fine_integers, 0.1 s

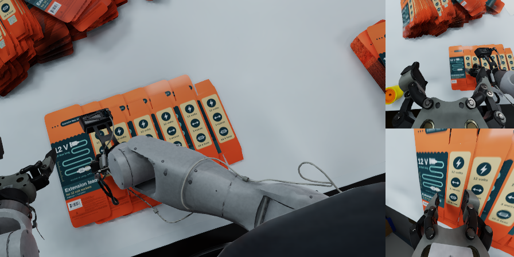R 436 208 31, 31 37 -87, 13 -93 -35, 55. L 437 331 252, 77 -4 -64, -5 -100 0, 120. Camera 196 61 1063, 24 -8 -97, -31 -95 0
43586,20772,3144,-27230,-1038,-4749,5531,43652,33144,25207,28244,-645,13220,11974

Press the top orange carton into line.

43570,20713,3155,-27229,-1028,-4733,5544,43647,33153,25201,28230,-639,13237,12060
